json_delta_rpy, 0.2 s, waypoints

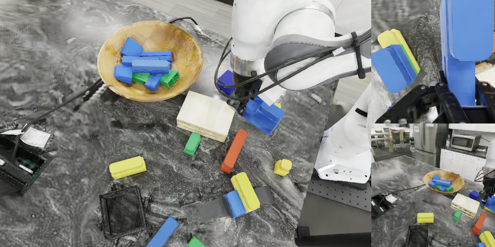R 327 44 112, -18 6 -98, 45 89 -3, 32. Camera 385 428 697, 13 -43 -89, -95 -31 1

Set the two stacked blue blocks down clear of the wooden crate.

{"arm": {"position": {"x": -78.9, "y": 21.8, "z": -10.5}, "rotation": {"roll": 0.9, "pitch": -1.0, "yaw": 51.6}, "grip": 0.00}}
